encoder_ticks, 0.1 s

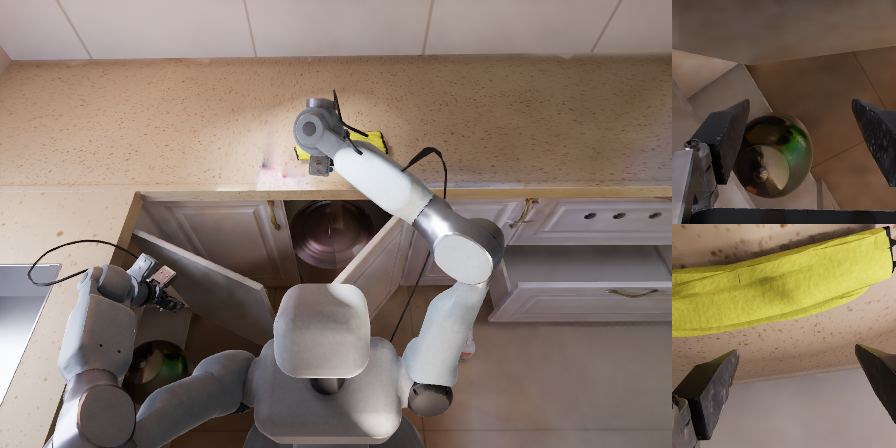R joints -89 -81 92 70 17 29 -72, 582 9 797, 71 0 -70, 8 99 8, 76. L joints 34 72 16 -124 -85 22 51, 244 444 504, 31 -5 -95, -51 -85 -12, 66. Camera -189 -35 1532, 55 2 -83, 0 -100 -2
1037,1124,3098,2847,2238,2382,1228,76,2436,2864,2232,640,1081,2296,2624,66

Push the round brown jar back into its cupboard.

1037,1124,3098,2847,2238,2382,1228,76,2506,2837,2227,574,1131,2314,2534,65
